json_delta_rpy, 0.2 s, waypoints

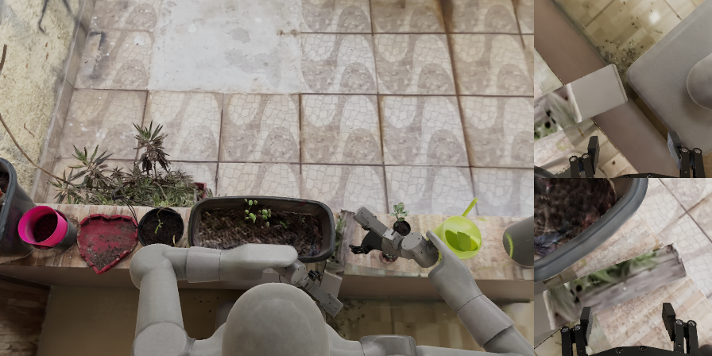R 349 -277 161, 33 41 -85, 81 -59 3, 70. L 192 -117 135, -13 -35 -93, -78 61 -12, 71. Camera 59 26 1398, 37 0 -93, 1 -100 1

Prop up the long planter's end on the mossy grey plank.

{"right": {"position": {"x": 11.6, "y": 5.3, "z": 12.1}, "rotation": {"roll": -0.7, "pitch": 0.2, "yaw": 9.0}, "grip": 1.00}, "left": {"position": {"x": -0.5, "y": -7.7, "z": -7.2}, "rotation": {"roll": 0.8, "pitch": -2.5, "yaw": -5.0}}}
